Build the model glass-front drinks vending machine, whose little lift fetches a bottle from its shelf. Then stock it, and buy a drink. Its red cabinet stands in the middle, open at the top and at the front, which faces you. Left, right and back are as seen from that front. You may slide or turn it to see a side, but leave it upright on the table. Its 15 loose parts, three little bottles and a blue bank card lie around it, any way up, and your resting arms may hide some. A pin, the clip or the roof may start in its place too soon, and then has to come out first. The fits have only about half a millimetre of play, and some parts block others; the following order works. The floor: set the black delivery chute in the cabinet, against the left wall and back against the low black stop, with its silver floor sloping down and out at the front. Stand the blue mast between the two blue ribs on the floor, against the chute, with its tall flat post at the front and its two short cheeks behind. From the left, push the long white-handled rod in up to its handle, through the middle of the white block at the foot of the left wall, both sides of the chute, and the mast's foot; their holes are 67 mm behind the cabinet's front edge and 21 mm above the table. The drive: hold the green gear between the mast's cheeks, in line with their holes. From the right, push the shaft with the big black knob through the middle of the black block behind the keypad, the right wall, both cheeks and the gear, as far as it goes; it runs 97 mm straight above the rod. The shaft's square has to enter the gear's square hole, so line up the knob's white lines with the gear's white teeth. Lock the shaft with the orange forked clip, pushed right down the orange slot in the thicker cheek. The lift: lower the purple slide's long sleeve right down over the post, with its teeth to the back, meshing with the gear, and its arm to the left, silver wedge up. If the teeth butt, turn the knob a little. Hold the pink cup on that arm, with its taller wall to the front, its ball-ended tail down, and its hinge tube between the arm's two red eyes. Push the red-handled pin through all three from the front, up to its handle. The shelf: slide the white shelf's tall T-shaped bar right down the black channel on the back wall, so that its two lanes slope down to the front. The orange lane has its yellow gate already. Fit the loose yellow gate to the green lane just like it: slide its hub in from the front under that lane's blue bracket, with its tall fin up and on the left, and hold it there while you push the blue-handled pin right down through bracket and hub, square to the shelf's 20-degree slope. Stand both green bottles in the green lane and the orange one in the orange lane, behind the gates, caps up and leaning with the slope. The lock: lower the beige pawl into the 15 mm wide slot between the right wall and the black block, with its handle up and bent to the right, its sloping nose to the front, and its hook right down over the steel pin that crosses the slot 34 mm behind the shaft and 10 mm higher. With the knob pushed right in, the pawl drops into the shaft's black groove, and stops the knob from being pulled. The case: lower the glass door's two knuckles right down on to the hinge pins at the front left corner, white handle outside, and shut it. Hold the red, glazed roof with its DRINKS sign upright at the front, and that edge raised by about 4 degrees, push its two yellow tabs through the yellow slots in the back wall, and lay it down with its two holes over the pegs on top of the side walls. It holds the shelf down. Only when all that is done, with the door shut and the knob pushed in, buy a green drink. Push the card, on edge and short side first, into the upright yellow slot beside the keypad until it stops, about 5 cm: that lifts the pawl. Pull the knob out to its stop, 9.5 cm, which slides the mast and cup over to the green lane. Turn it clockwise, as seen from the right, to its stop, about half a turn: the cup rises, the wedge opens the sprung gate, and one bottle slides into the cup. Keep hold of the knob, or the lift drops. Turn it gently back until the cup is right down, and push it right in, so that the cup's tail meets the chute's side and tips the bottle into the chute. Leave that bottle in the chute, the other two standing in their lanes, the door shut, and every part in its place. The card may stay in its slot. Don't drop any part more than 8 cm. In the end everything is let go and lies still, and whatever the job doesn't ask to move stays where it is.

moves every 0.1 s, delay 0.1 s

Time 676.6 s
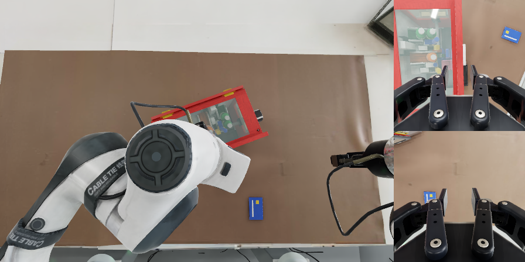C582 R591639248500600500600500505037e610582131 L508639253526596506531497405037e415588157

L501502499
L501503499
L501503499
L501503499
L501503499
L501503499
L501503499
L501503499
L501503499
L501502499
hold
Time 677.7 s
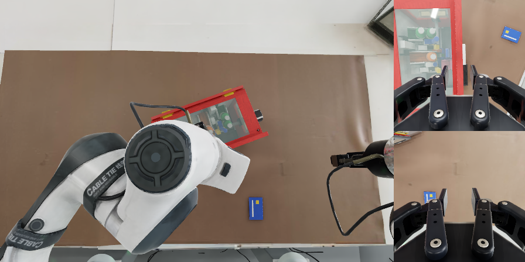C582 R591639248500600500600500505037e610582131 L508639253526597506531497405037e415588157

hold
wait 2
R495509494500500500507 L487500499499495500500
R491520488500501500507 L473500497499491501500
R485534480501501500512 L452500495498484502500
